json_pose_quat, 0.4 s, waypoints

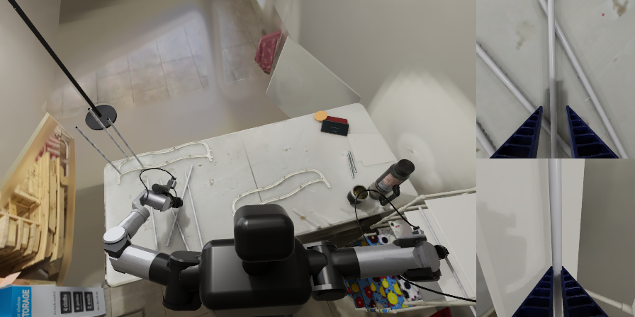R 54 -841 197, 15 -85 -51, 7 -51 86, 11. L 404 359 77, 31 -15 -94, -25 -97 7, 33. Camera -90 33 1447, 47 -1 -88, -6 -100 -2
{"right": {"position": [0.054, -0.841, 0.197], "rotation": [0.492, 0.867, 0.066, 0.048], "gripper": 0.011}, "left": {"position": [0.404, 0.359, 0.077], "rotation": [0.056, 0.977, -0.119, 0.168], "gripper": 0.033}}

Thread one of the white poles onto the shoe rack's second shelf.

{"right": {"position": [0.096, -0.862, 0.189], "rotation": [0.497, 0.864, 0.058, 0.053], "gripper": 0.000}, "left": {"position": [0.405, 0.359, 0.077], "gripper": 0.034}}
